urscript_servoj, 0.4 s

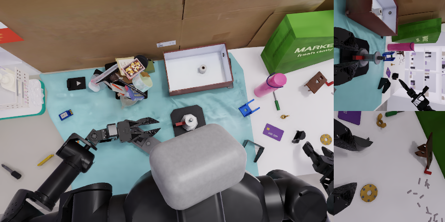R joints 75 -20 -45 -115 -56 19 8, 82 -594 54, 57 -26 -78, -44 -90 -2, 65. L joints 14 57 -30 -106 25 -19 -44, 241 72 117, 9 -96 -25, -100 -9 0, 21. Camera 139 44 1116, 16 -2 -99, -12 -99 0
servoj([1.3033, -0.3453, -0.7790, -2.0123, -0.9709, 0.3323, 0.1339]) # right
rq_move(76) # right
servoj([0.2511, 0.9947, -0.5310, -1.8554, 0.4425, -0.3379, -0.7634]) # left
rq_move(196) # left

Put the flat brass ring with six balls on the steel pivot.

servoj([1.1503, -0.3795, -0.7849, -1.7836, -0.9814, 0.2916, 0.1230]) # right
rq_move(72) # right
servoj([0.2506, 0.9942, -0.5309, -1.8534, 0.4448, -0.3418, -0.7662]) # left
rq_move(193) # left
